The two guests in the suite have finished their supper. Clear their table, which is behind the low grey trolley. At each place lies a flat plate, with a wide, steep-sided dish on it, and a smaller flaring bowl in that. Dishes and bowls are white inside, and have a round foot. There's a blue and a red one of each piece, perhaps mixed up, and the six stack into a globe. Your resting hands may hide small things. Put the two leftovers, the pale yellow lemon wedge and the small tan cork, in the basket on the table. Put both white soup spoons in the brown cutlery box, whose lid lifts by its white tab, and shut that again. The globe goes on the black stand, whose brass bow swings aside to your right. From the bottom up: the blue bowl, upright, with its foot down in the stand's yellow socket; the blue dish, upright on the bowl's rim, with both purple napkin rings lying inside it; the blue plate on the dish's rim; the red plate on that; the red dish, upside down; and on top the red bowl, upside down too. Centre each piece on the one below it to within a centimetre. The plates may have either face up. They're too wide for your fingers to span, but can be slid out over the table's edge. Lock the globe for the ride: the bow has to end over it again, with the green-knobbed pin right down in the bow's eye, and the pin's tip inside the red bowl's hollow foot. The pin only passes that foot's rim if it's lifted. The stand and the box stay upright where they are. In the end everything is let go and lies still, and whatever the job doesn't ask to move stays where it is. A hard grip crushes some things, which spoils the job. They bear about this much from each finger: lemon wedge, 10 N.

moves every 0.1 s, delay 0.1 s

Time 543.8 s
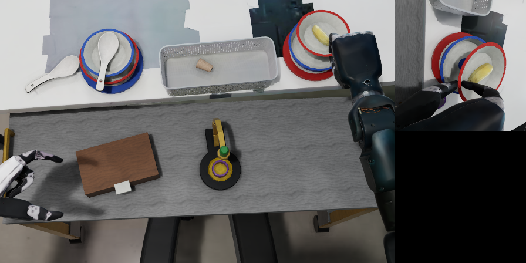C574 R566730359490587548481451585003e590715258 L437708285586546480519507598077e390712207

R497498500501495497500
R496497501501491496500
R494494502503486493500
R495490504504482491500
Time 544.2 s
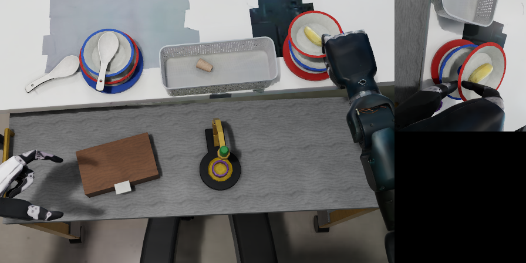C574 R562729359488586549468450580003e592713259 L437708285586546480519507598077e390712207

R492489503504478489500
R490486504505477488500
R486485504507476487500
R483485504507476486500e513462520
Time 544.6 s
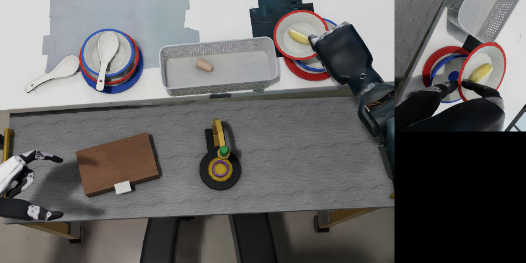C574 R556726359484586549436453561003e596704264 L437708285586546480519507598077e390712207

R480487503508477484500e513456522
R482484504510477483500
R481485504512479483500
R481488504514481482500
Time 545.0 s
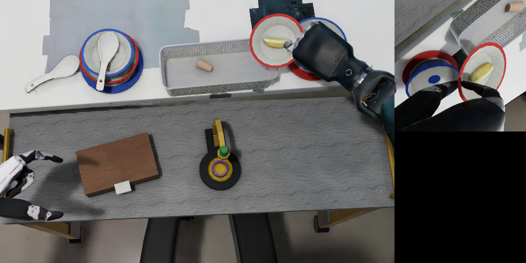C574 R547724358485582555412464530003e599692271 L437708285586546480519507598077e390712207

R480494500516483482500
R481500498517485482500e499483508
R485504497516488485500e501486505
R489503497516490486500
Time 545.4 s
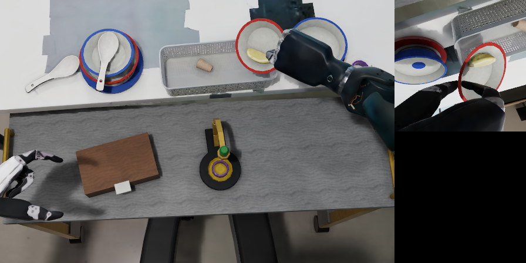C574 R540726357491571569401483504003e598686274 L437708285586546480519507598077e390712207

R494500499513493490500
R494503498509495493500
R498503499506497496500
R499502499503498498500e501494502
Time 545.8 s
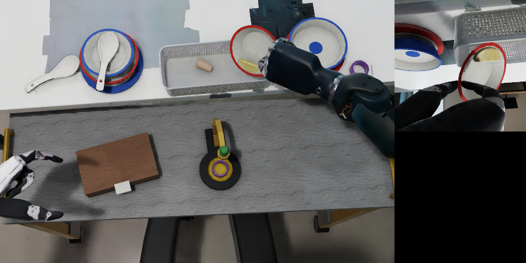C574 R538726357493561579400494495003e598685275 L437708285586546480519507598077e390712207

Re501493502
hold
R501495502
R500497501
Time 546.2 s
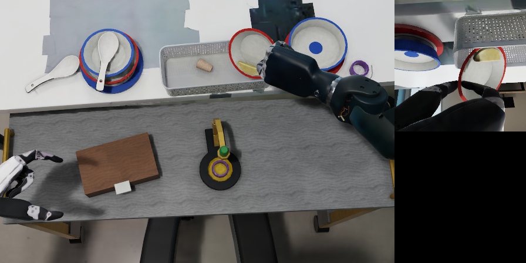C574 R538727357493561579400495494003e598684275 L437708285586546480519507598077e390712207

R500499500
hold
hold
hold
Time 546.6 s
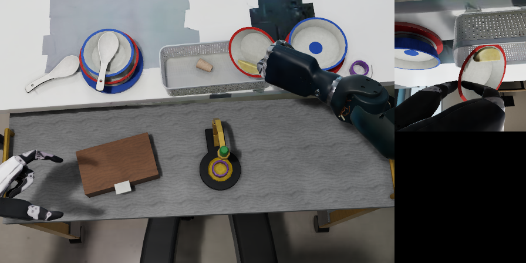C574 R538726357492560579400495494003e598684275 L437708285586546480519507598077e390712207

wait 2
R500501500501500499500
R500504500504500497500
R500506500506500495500
R499508499509501493500
R498510497511501491500
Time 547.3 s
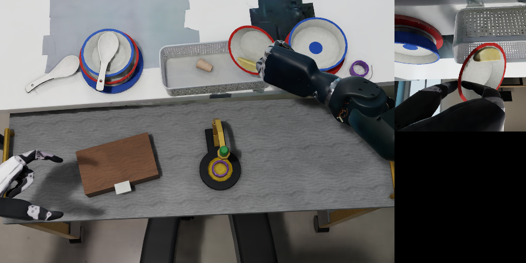C574 R538726357497550586400503494003e598685275 L437708285586546480519507598077e390712207

R495509495512500490500
R494506494512500490500
R492503494513500490500
R491502493513500490500
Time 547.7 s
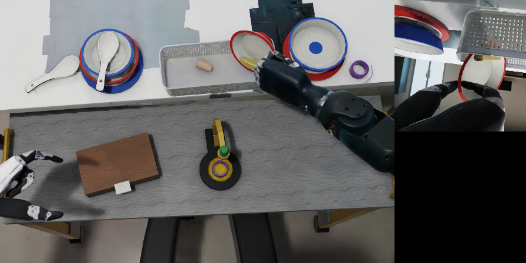C574 R536727356503532595402519497003e598686274 L437708285586546480519507598077e390712207

R491502493513500490500
R491501493513500490500
R491500493513500490500
R491499493512499491500
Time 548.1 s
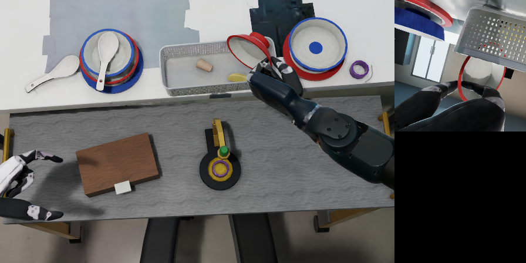C574 R534726354506515599405531501003e597688274 L437708285586546480519507598077e390712207

R493499494509500493500
R495498496507500495500e498510496
R497500497504500496500e499511495
R499504497
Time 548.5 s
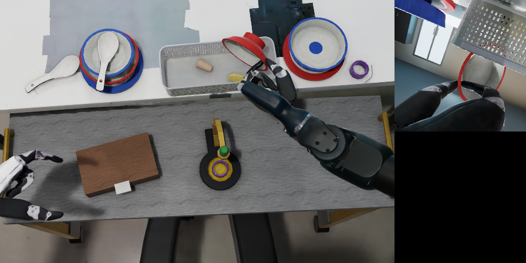C574 R532724353506503600408538504003e596689274 L437708285586546480519507598077e390712207

R500506498
R501502500
R501502500
R501502500
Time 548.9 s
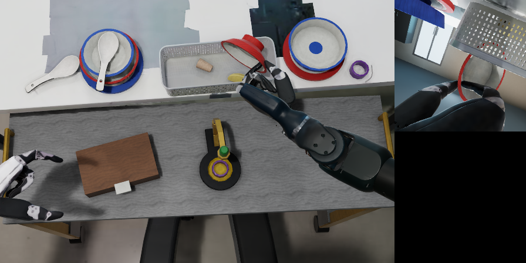C574 R531725352506504600408538504003e596691273 L437708285586546480519507598077e390712207

R501502500
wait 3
R500499500 L501500501
R500497500 L502500501501500500500
R501490501 L507499504504501498500
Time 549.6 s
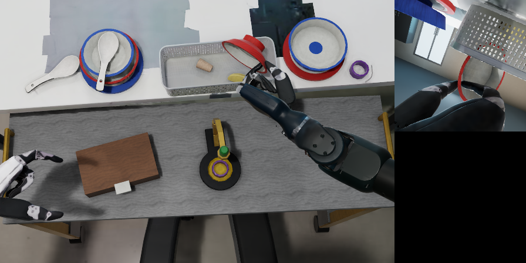C574 R531726352506504600408539504003e597690273 L437708285586546480519507598077e390713207

R501485501 L511498507506501497500e499498502
R501476501 L519497512510502495500e503503506
R503469502500500502500 L523497514512502495500
R502471496495499507500 L532496520515502491500
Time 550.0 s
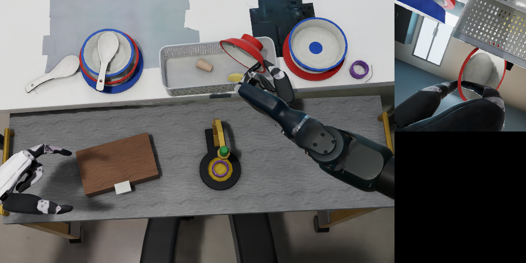C574 R530720351506506600407538503003e598687273 L443706289588544483522493597077e394716210

R501477490490498512500 L539495524517502488500
R499482483484496517500 L547494529518502485500
R499483480481495520500 L552492532519501483500e551533530
R499483478481494522500 L555492533517501483494e556529532
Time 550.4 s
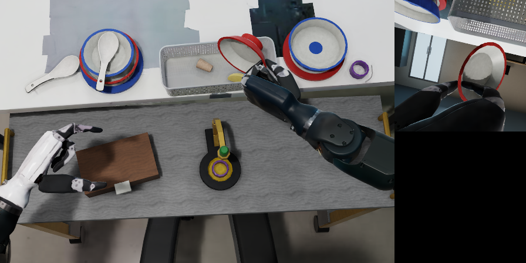C574 R529712346498528596401515494003e604683271 L459704300595531492519464591077e409727219

R499486477480494523500 L555492532516501483494
R499490477480494524500 L550492530514500485500
R498492478481494524500 L545493527511500487500
R496495479481495525500 L537494523508500490500
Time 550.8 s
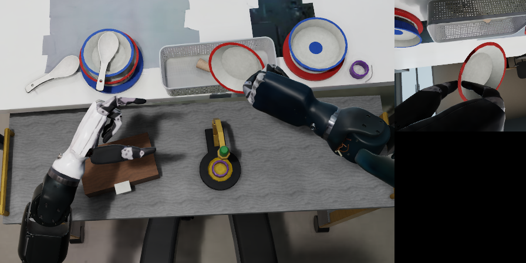C574 R527706337476550583403478486003e609682267 L478701312599513497510443581073e428735230

R495496479481495526500 L532494520506500492500
R494498480482496527500 L524495514505500494500
R494500481482496527500e501525486 L518496510504500495500
R494502482482496527500 L510498507502500497500
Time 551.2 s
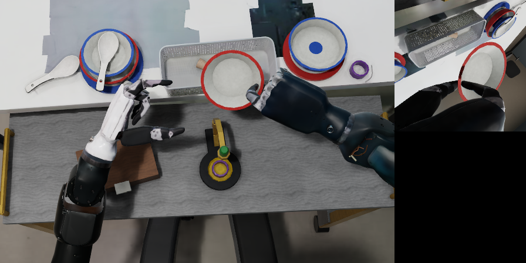C574 R525703329449556565422438492003e611689262 L487700319600505498505436577073e439736237

R492503481482496528500 L506499504
R490504482483496529500 L502499502
R490505483483496529500
R489506484483496529500
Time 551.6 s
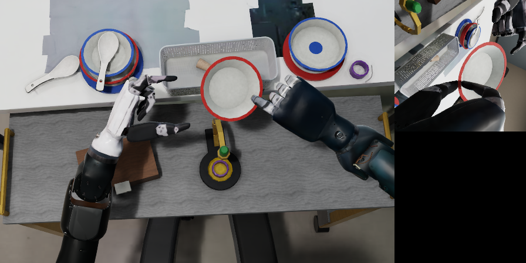C574 R522702322425545549452413507003e608700257 L488700319600504498504436577073e441735239

R488505484483496529500
R488505485483497530500
R487505486483498530500
R487506486483498530500e478529489
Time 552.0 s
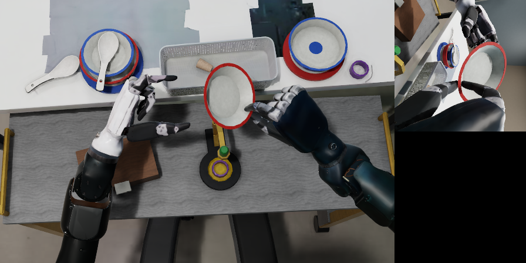C574 R518703318411526538483405525003e603710253 L488700320600504498504436577073e441735239

R486506487484498531500e475528489
R485507489484498530500
R484508490483498530500
R484509491483499529500
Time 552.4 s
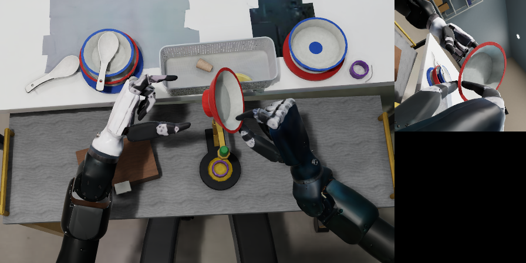C574 R514705314406497533519414547003e593721248 L488700320600504498504436577073e441735239

R484508493484500529500
R486507496486500525500 Le494499501
R487507498488501521500 Le494499501
R492505500491501516500e471517484
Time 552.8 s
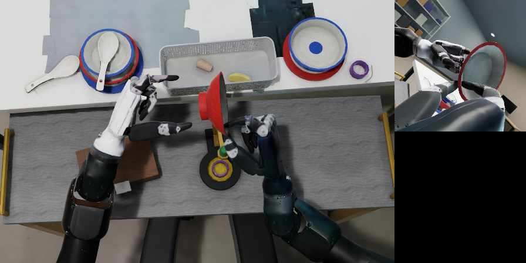C574 R509707313411474537544435562003e581729243 L489700319600504497505436576073e441735239

R494504500493501512500e476514485
R496504499495500508500
R497503498497500505500
R499501500
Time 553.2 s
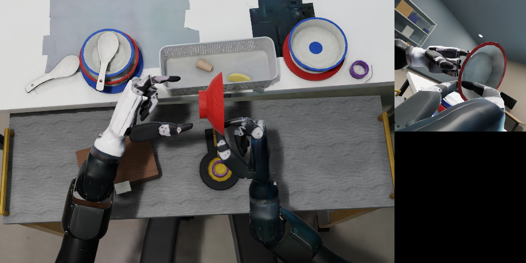C574 R507708312414467539552445565003e574733239 L489700319600505497505436576073e440735239

hold
hold
hold
hold
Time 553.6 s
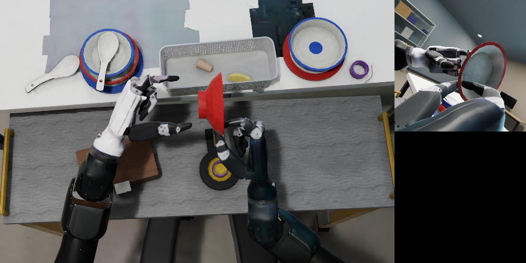C574 R507709313415466540552445566003e574733239 L489700320600504498504436576073e440735239

L502500500
L503500500
L510501499
L516502499500501499500
L522503499
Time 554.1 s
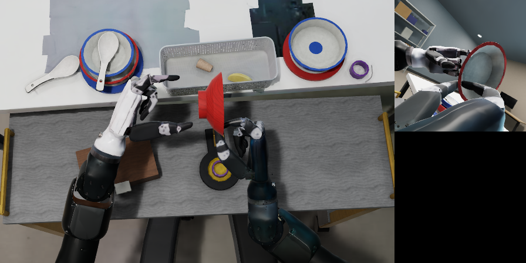C574 R507709313415466540552446566003e574733239 L491700320600503498504436576073e442735239

L523503499500502499500
L520501498
L517500499
L512500500
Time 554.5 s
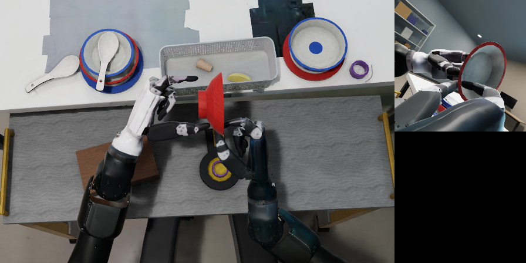C574 R507709313415466540552446566003e574733239 L498701320600502496504436576073e446735240

L508500500e499498503
L504501500500500501460e496499502
L503501499500501501460
L501501499500501501460
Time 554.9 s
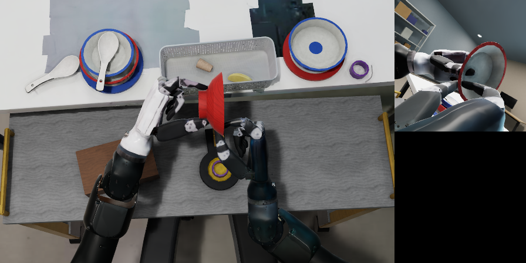C574 R507709313415466540552446566003e574733239 L501700319600502496504435576047e447735241

L500501499500500501460
L500501500500500501460
L500501500500500500460
hold
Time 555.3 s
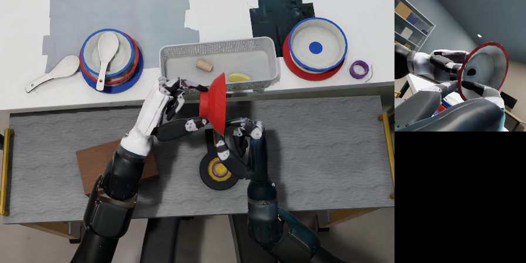C574 R507709313415466540552446566006e574733239 L501700319600502496505435576047e447735241

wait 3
R500500500500500499528
R500500500500500499528
R500500500500500500517
R500500500500500500505
hold
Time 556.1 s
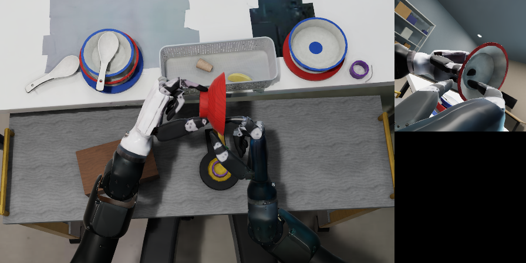C574 R507709313415466540552446566021e574733239 L501700319600502496505435576047e446735241

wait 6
R501501500 L499501500
R502502499 L498501500500500501490
R506504496 L492503498501499504490
R510506493 L486505497502497506490
R517511491500500499500 L477508495504496510490
R522513489 L471512494505495512490
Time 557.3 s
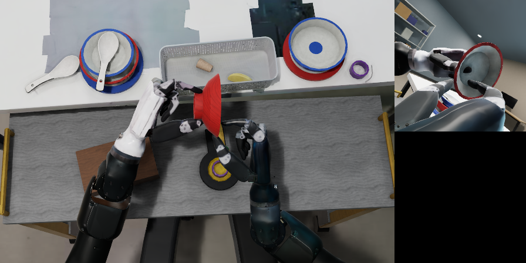C574 R511711310414466539552446566022e578733236 L495703318599512500508433574047e439735238

R526511497502500491500e523496490 L460516493505493517490
R527507505505500484500e529490499 L454519491506493521490e447491484
R531504514507501477500 L445523490506492525490e437485481
R533502519508500472500 L440526490505492529490
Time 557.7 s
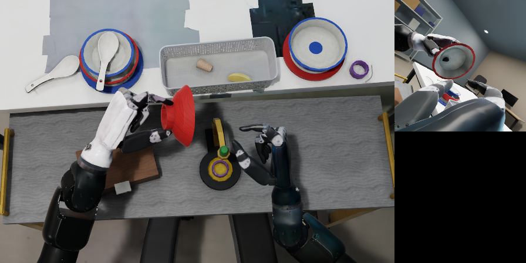C574 R519714311410479537541434563022e587730236 L479709315593537510519432570047e425732233

R537500524508500469507 L439529489503493531490
R539500526508501467507 L439529489502493532490
R540501526506501465511e547453521 L439531489500494531490
R540501526505502465509e544449520 L440531490499495530490e449462481
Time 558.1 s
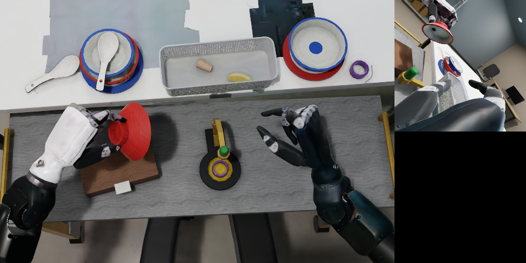C574 R531716320408514536509418556029e602717243 L456721311568571519540443572047e404723224

R541500526504502465512 L441534491496495530490e453459486
R541499527503502466510 L440536493495495530490
R543501528500504466512 L443539494493495526490
R543502529499505466509 L446542495491495524490
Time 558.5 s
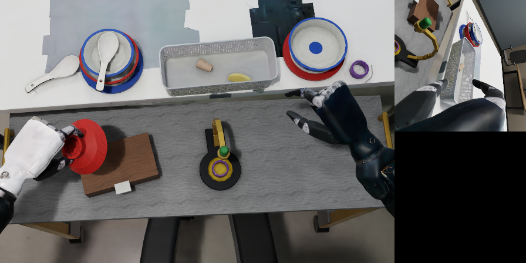C574 R545719330425553539472421554040e614701249 L434735308534593517552466578047e390711220

R544503530497506467513 L450545498490494521490e485477504
R545504531496508468510 L453546500490493519490e489481509
R546505532493510471509 L461543505491493516490
R545507533491512473507 L470540508492494511490
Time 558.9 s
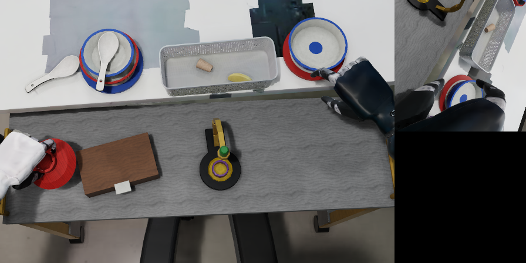C574 R562725340459583538447445564051e617688255 L416755306507600503551494586047e387706221

R543510534488515476505 L482536508495496506490
R540512533485517480500 L492534505497497503490e508505516
R533512530484518486500 L499525503e506502513
R524512527483518491500 L500517503
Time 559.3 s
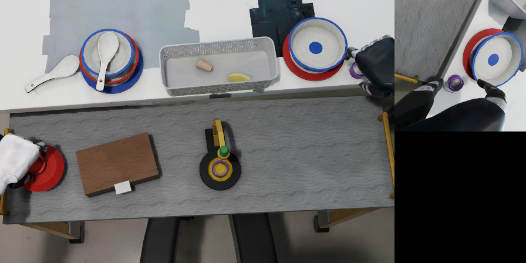C574 R581732352495597523452477585053e613681263 L410769307500600497547503588047e389708225

R515509522485516497500 L500509503
R508506518487514500500 L501505502
R502504512490510501500 L502501502
R499503509493507501500 L502499502e497492506
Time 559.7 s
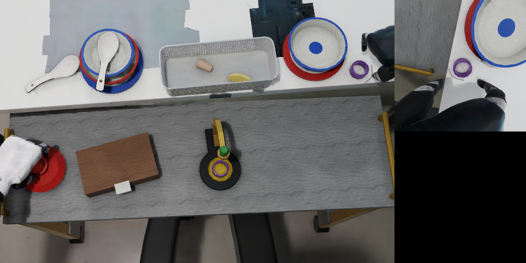C574 R589736358502600503473497596053e603680273 L410771308501600497546502589047e390708227

R497502505496503501500 L501498502e496490507
R498501503 L499498502
R498501501 L498497503
hold
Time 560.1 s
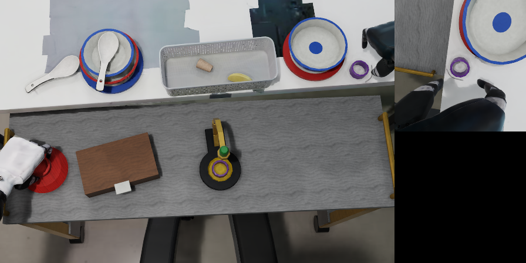C574 R588737359501600501475499597053e600680275 L411771308501600497547502588047e390707228

R498500499
R498500499
hold
hold
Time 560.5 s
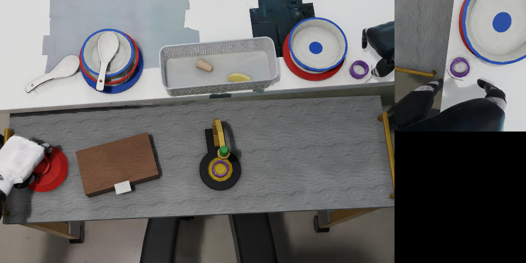C574 R588737359501600501475500597053e600680275 L411771308500600498547502588047e390707229

L500501500
L500504500
L501506500
L500508500
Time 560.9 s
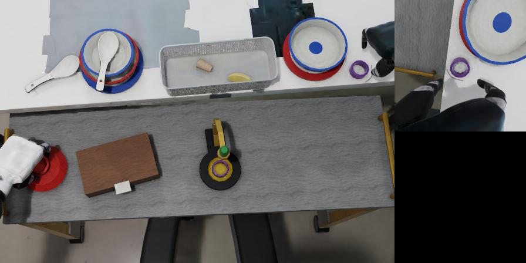C574 R588737359501600501475500597053e600680275 L410772308500600498546502589047e390706229

L502506499e500497506
L502506499e500496507
L500500500500500500490
L500500500
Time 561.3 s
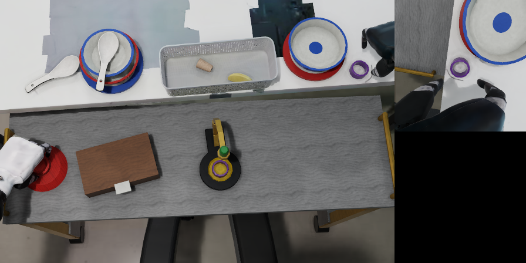C574 R588737359501600500475500597053e600680275 L410773309501600499546501589047e390706230

hold
L502502499
L501501499
L501501499500501500524
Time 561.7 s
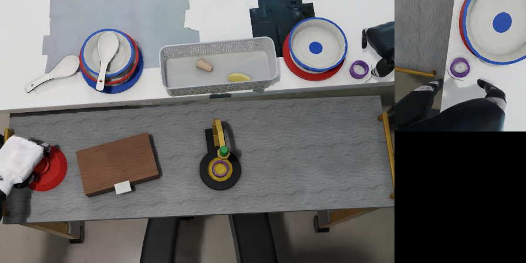C574 R588737359501600500475500597053e600680275 L410773309500600499546501589047e390706231

L500501499500501500524
L501501499500500500519
hold
hold
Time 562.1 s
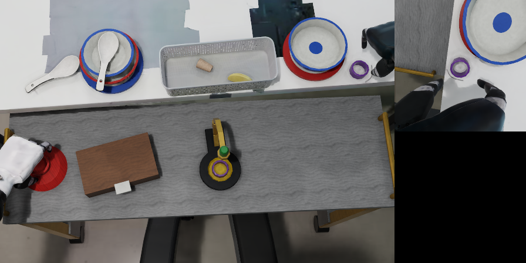C574 R588737359501600500475500597053e599680275 L410773309501600499546501589064e390706230

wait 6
R500502500 L500499500
R500502500 L500497500
R500507501 L500491500
R499512501 L501487500
R498519501 L500482498
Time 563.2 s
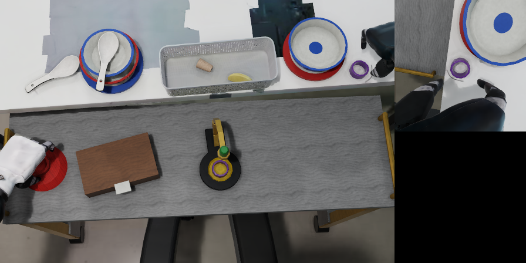C574 R588739360501600501475499597053e598681276 L412769309501600499547500588064e388703229

R497524501 L501479496500501500500e488483496
R499524500 L504486486503503501500e487486488
R498520499 L506494476506504502500
R498513500 L518500465509505499496
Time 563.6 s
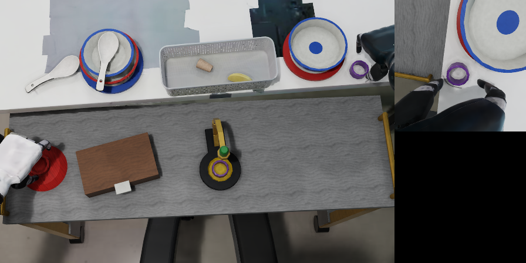C574 R588745360501600501475500597053e595684277 L413763306500600505549496587064e385701225

R499508499 L526504458511505498500
R500504500 L538504458515501494491
R501502500 L547505459517498490492
L558506465518493487489
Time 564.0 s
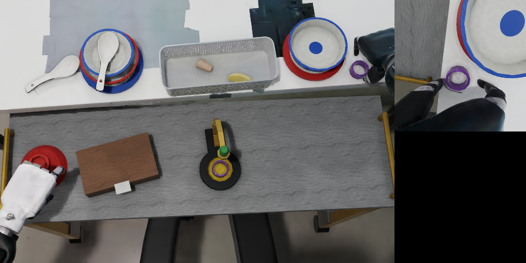C574 R587747360501600500475500597053e594685277 L426763292505596527549474583057e387707213

L562507471518489485493
L561506481515487485500
L555506490513485487500e566556465
L545503500511487490500e566547472
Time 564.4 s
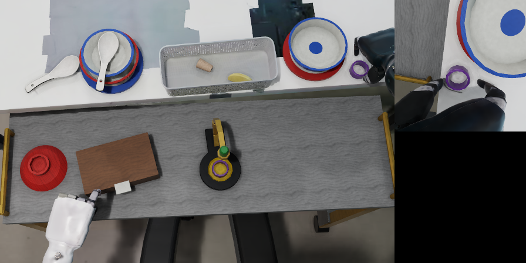C574 R587747360501600500474500597053e594685277 L449764286514585552530447579051e403725202

L537505503507488492500
L524505506505491496500
L518502507504493498500e537516494
L510501505502496499500e529511491
